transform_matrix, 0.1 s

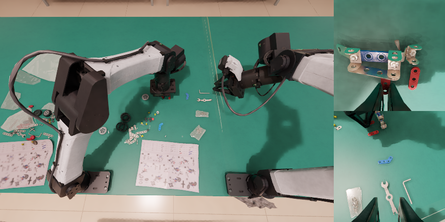R 341 -186 125, 22 66 -72, 94 -34 -2, 22. L 353 24 20, -1 1 -100, 6 -100 -1, 8. Camera 52 -3 556, 39 2 -92, 2 -100 -1
right matrix: 0.253 0.942 0.222 0.341 0.669 -0.336 0.662 -0.186 0.699 -0.019 -0.715 0.125; gripper: 0.022
left matrix: 0.998 0.060 -0.007 0.353 0.060 -0.998 0.008 0.024 -0.006 -0.009 -1.000 0.020; gripper: 0.008

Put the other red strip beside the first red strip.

right gripper: 0.023
left matrix: 0.998 0.060 -0.012 0.354 0.060 -0.998 0.014 0.027 -0.011 -0.015 -1.000 0.017; gripper: 0.005
